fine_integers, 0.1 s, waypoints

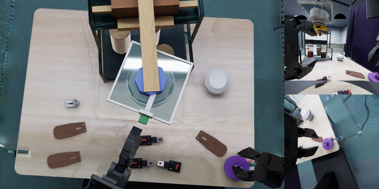R 196 -244 104, 14 30 -94, -93 37 -2, 39. L 274 66 179, 93 -35 -12, -13 -1 -99, 101. Camera 167 53 1206, 20 1 -98, 6 -100 0
19613,-24439,10446,-15924,23515,2462,3911,27380,6576,17895,-11366,15536,-14374,10063

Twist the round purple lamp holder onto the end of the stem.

17667,-26344,8907,-16400,24569,927,4025,27129,6362,17486,-12977,15716,-14946,9970
